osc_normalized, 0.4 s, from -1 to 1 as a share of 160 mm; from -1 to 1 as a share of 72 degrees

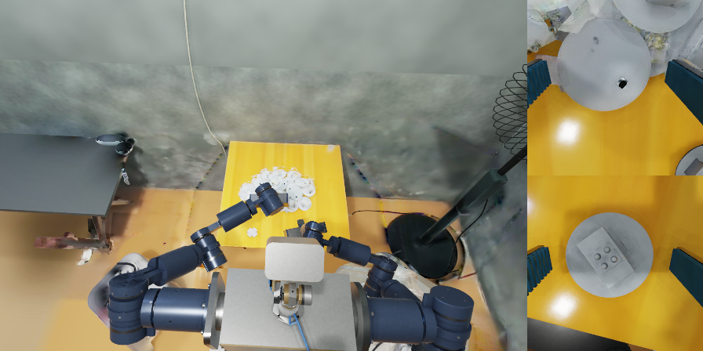R 410 -81 28, 33 9 -94, 26 -96 0, 82. L 532 38 40, 28 -13 -95, 0 -99 14, 80. Camera -151 49 1312, 56 3 -83, 5 -100 0

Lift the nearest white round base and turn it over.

[-0.031, -0.059, 0.274, 0.162, -0.004, 0.000, -0.78, 0.016, -0.011, -0.048, 0.002, 0.000, 0.000, -0.74]
